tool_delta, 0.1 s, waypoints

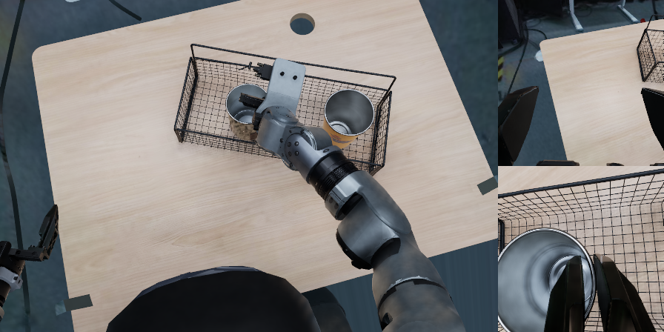R 33 738 319, -5 79 61, 95 23 -22, 8. L -310 626 115, 8 37 92, 100 -1 -9, 82. Camera 837, 0 96 27, 100 0 0

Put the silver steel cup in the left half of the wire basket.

R495507512499501496492 L500500500500499500500
